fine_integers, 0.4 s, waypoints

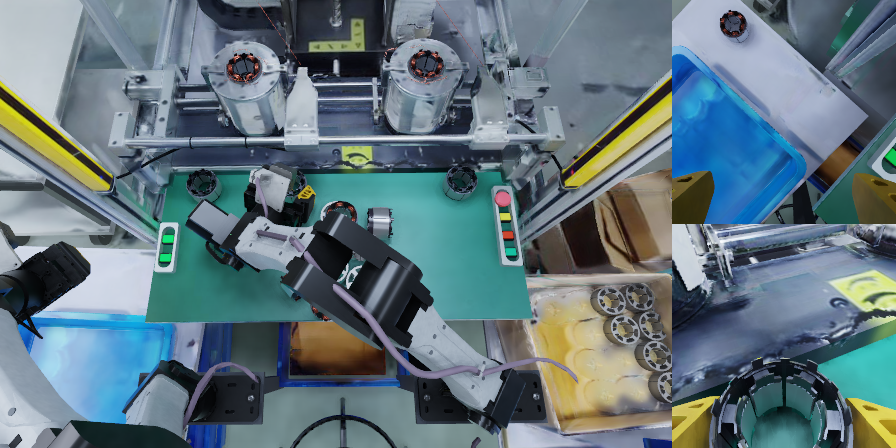R 380 90 238, 85 -39 -36, -42 -91 0, 60. L 169 433 356, 34 28 -90, 65 -76 0, 73. Camera 45 -3 944, 34 1 -94, -1 -100 -1
38011,9011,23817,23505,-5175,16196,6030,16852,43307,35567,-27424,-10044,-6379,7304

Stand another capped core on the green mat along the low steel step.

38011,9011,23817,23505,-5175,16196,7378,16843,43308,35572,-27409,-10065,-6370,8448
